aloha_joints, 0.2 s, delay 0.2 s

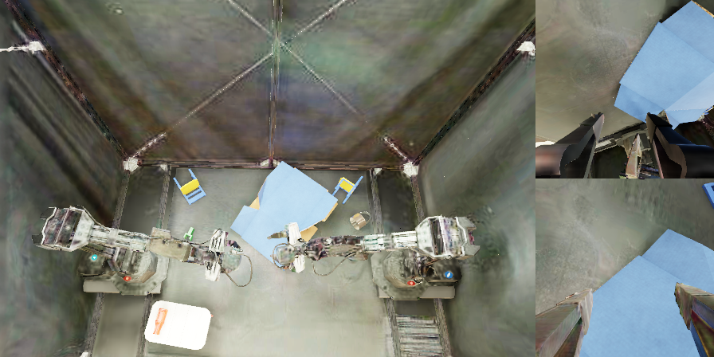R joints -3 -3 36 -57 6 27, 44 -2 162, 14 78 -61, 87 19 45, 52. L joints -4 -19 47 22 26 -6, 14 115 154, 13 -61 -78, 94 -17 28, 46. Camera -234 23 1239, 44 -1 -90, 2 -100 1
[-0.078, -0.339, 0.821, 0.389, 0.447, -0.104, 0.88, -0.059, -0.053, 0.632, -0.996, 0.113, 0.480, 1.00]

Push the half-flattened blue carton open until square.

[0.177, -0.319, 0.998, 0.470, -0.037, 0.213, 0.87, -0.004, 0.094, 0.410, -0.930, 0.352, 0.161, 1.00]
